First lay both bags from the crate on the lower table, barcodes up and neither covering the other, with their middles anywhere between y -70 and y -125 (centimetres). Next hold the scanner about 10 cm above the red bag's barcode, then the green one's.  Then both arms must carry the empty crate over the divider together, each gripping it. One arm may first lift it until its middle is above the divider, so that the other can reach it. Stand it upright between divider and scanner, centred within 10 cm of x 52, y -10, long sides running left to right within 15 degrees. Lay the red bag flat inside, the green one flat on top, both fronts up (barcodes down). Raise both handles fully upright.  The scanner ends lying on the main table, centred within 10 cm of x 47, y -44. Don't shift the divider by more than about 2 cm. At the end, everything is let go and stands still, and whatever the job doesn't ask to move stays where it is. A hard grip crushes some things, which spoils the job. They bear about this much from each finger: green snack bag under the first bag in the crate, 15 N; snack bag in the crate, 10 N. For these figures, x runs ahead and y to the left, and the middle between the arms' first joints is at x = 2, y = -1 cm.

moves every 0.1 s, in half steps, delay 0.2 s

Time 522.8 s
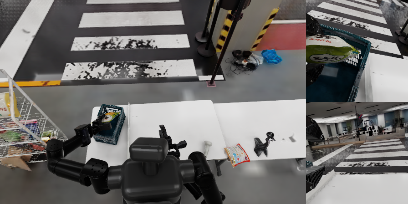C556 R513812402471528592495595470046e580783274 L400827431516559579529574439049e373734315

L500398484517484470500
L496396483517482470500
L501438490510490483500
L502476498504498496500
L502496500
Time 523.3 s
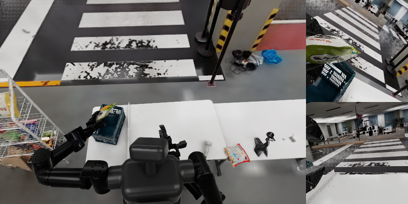C556 R513812402471528592495595470046e580783274 L399805427517544588554571454049e368727302

hold
hold
L524498502498492484500
L550496503497484468500
L570494505496484461500
L568498503496484461500
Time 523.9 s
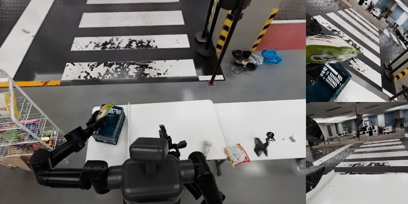C556 R513812402471528592495595470046e580783274 L403804427516543589565564458049e369727302

L564496504496484463500
L566500503496484463500
L566496504496484461500
L566498503496484461500
L564496502496484461500
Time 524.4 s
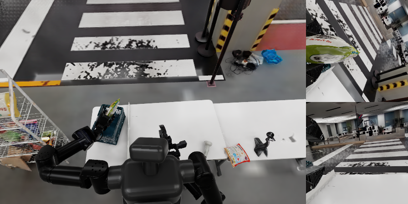C556 R513812402471528592495595470046e580783274 L421803429516541590590532470049e371731309

L566498503496484461500
L566500504496482461500
L566502503496484461500
L566504503496484461500e520546520
L562504504496484461500e524550518
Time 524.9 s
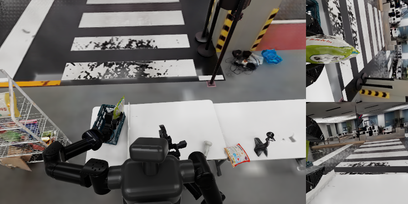C556 R513812402471528592495595470046e580783274 L435802430515539591599501483049e374738315

L564506504496484461500
L562508506496484461500
L562514506494484461500
L560516508494484461500
L561516510496484461500
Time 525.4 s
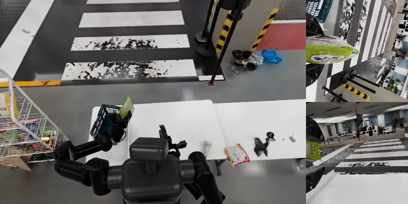C556 R513812402471528592495595470046e580783274 L452804432515537592593463500049e382751321

L557520510496484459500
L557524510496484459500
L557526510496486461500
L559526512496486461500e562566498
L557528514496486461500e567566493
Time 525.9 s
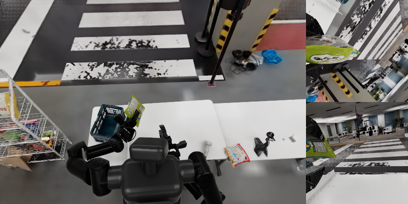C556 R513812402471528592495595470046e580783274 L468808434515535592573433513049e396765325

L555530513494484459500
L555532513494484459500
L557530514496486459500
L555532513496486459500
L553532513496484461500
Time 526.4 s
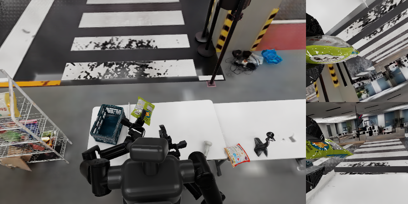C556 R513812402471528592495595470046e580783274 L482814438516533593545414523049e412777325

L555530513496484461500
L555532511496484461500
L553532513496484461500
L529522507496490478500
L504510502499498494500
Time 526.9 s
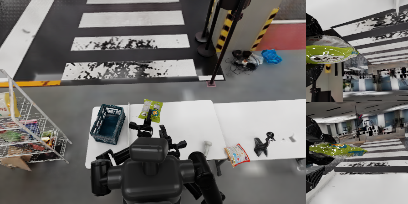C556 R513812402471528592495595470046e580783274 L497821441516530594508405529049e429785323

L494502501
hold
hold
hold
R494508523500498500488
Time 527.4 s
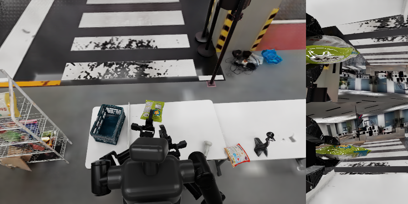C556 R513812402471528592495595470046e580784276 L498822442516531594505405530049e434786322

R487514547500498500488
R494508538500500500490
R495506534
R490510535
R492508537
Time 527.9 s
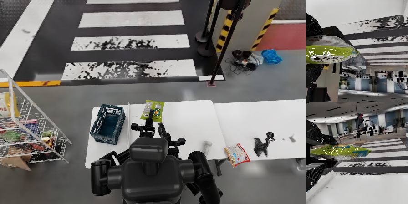C556 R511814409470528591495595469034e578786281 L498822442516531594505405530049e434786322

R496506524e505506531
R496506518e509504529
R492504517
R494504518
R496506516
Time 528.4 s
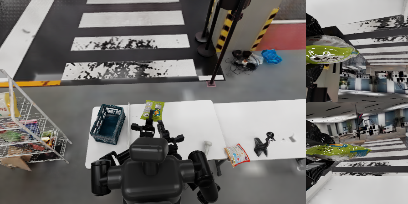C556 R510816416470528591495595470034e577788287 L498822442516531594505405530049e434786322

R495504512
R495504514500500500481
R495504514500500500481e506502525
R495504510500500500485e510500523
R498500504500500500494
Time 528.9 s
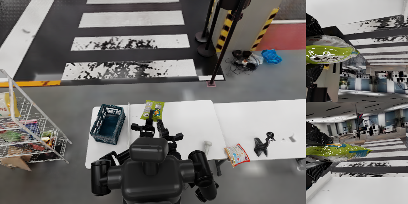C556 R509817419471528591495595469021e576789290 L498822442516531594505405530049e434786322

hold
hold
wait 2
R500502500500500500495
R500500500500500500495
R500500500500500500494
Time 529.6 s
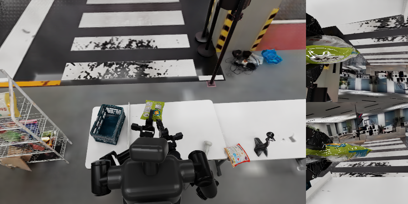C556 R508817419471528591495595469014e577789293 L498822442516531594505405530049e434786322

R500500500500500500495
R500500500500500500495
hold
hold
hold
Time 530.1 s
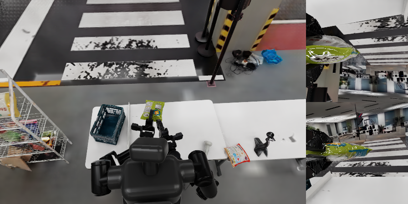C556 R508817419471528591495595469009e577789293 L498822442516530594505405530049e434786322

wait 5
R500500500500500500495 L500502500498500500514
R500500500500500500506 L500502500498500500509
L500500500500500500505
hold
hold
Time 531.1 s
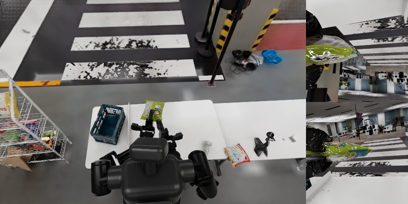C556 R508817419470528591495595469008e577789293 L498823442516531594505405531057e434786322

hold
L500500500500500500516
L500500500500500500516
L500500500500500500512
L500500500500500500505
hold
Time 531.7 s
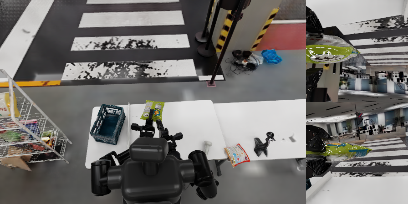C556 R508817419470528591495595469008e577789293 L498822442516531594505405530072e434786322

hold
hold
L500500500500500500517
L500500500500500500517
L500500500500500500513
L500500500500500500505
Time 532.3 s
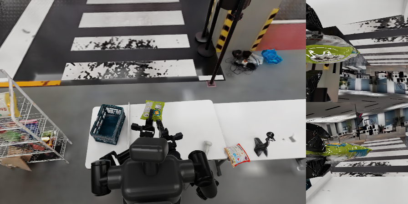C556 R508817419470528591495595469008e577789293 L498822442516531594505405530084e434786322

hold
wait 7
L470498499
L440496496
L430496497
L436494494
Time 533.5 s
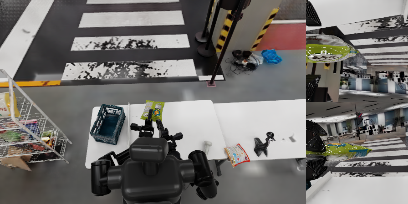C556 R508817419471528591495595469008e577789293 L492822441516531594505405530089e429785321

L434492494
Re511498511 L434494496
R530498499500506498500e518494500 L440492492
R559496498498512496500 L441492486498498500500
R573498495496516496500 L439492486
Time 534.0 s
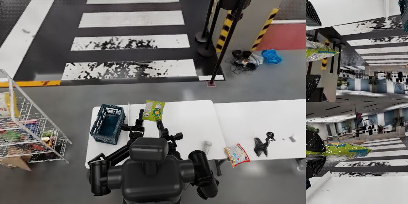C556 R510817419472528592495595469008e578788292 L477821440516531594505405531089e416783316

R573498493496518498500 L444486472494496501495
R575498493496518498500 L448484459490496503495
R577500494496518496500 L454480453490496501492e460490458
R551500497498512496500 L471486471494498499492e479496470
R547500497498510498500 L471488467492496501492
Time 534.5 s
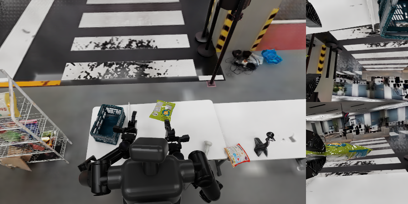C556 R529816419487531594493594468008e582787288 L462818432512538592506407537084e405780310

R561498494498514498500 L460486454488496503492
R579498494496518498500 L455480443486494503492
R549500495496512498500 L471484463492496501492
R551498497498512498500e497498486 L473484465492498501492
R563500494498514498500 L458488456488496503492
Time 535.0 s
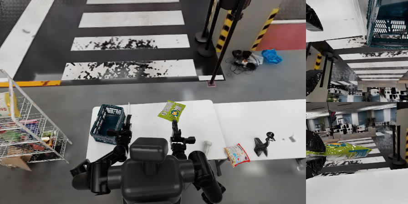C556 R543816418498533594492594467008e584785285 L454815422509546588506411546072e396776303

R579500494496518496500 L451482449486494503492
R551500495496512498500 L471488467492498501492
R549498497498512498500 L466492475492500501492e476478478
R563500494498514498500 L451500467486500503492e467468473
R579498494496518498500 L439498464483498504492
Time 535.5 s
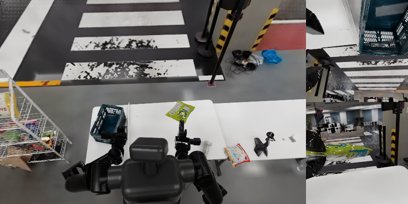C556 R557815417510535593490594466008e584784282 L445814412506556583506417556060e388769298

R551500495498512498500 L464496478490498503492
R547500497498512498500 L461502484490500501494
R561506494496514498500 L444512478484502502500
R579506494496516498500 L426510481481502504500
R551506493498510500500e497498492 L457502492490502503500
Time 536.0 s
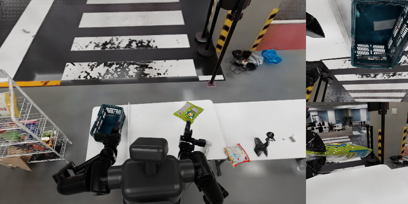C556 R572815416522536591488593466008e585784281 L432816404504567574508426567051e381760294

R549508493498510500500e495500491 L454502493492502503500
R559512492496514500500 L443518484484504502500
R575512491496516498500 L423516488481502506500
R549508493498510500500 L448508495490502503500
R549510493498510500500 L448510493490502503500
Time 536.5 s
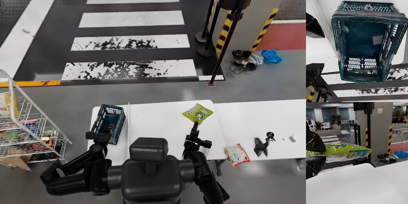C556 R587817415532538587485593465008e586783280 L419820400505578563511437577050e373746292

R561516492496512500500 L439518486484504502500e486458497
R575518489496514500500 L423518488481502506500e488456499
R551512491498510500500 L446512493487500505500
R549516491496510500506 L449510491488502503500
R559522490496512502500 L441516484482504502500
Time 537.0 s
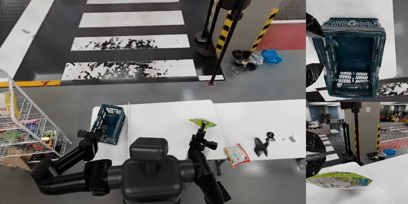C556 R601819413540539583483592465004e587782280 L405824397505585553514447584050e369736292

R500500500500500500506 L500500500500500500500
R500500500500500500500 L500500500500500500500
R502510498498502504506 L503506488494504497500
R513508495 L476502500
R500504498500500500506 L498498504
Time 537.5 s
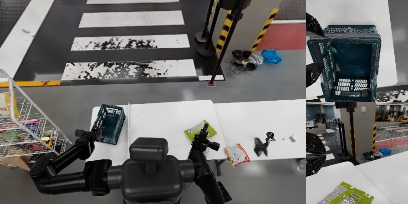C556 R606820412542540581481592465000e587782280 L400826395506588546516453587050e369733293

hold
R500506498
R500508498
R500504498
hold
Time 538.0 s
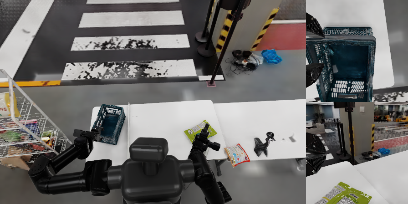C556 R606821412542540581481592465000e587782280 L400826395506588546516453587050e368732293

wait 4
R480512482496504504540
R457526466491506505540
R440534460489506507532
R459524472493504505514
R460522474493502505500
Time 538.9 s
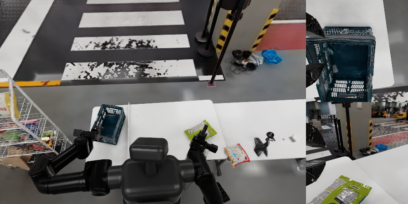C556 R600825406545545577477589461036e583783279 L400826395506588547516453587050e368732293

R457524464491506505500
R444534456489506507500
R459522472493504505500e494504503
R463526472494504503500e499502508
R455528469492504503500
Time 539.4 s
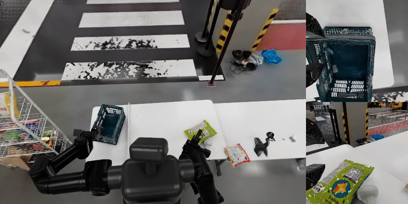C556 R590831398546552572471585456039e577785277 L400826395506588547516453587050e368732293

R446538460489504507500
R466524477493504505500
R474530475496506504500
R473544469494508503500e481506504
R466554462491506505500e483506504
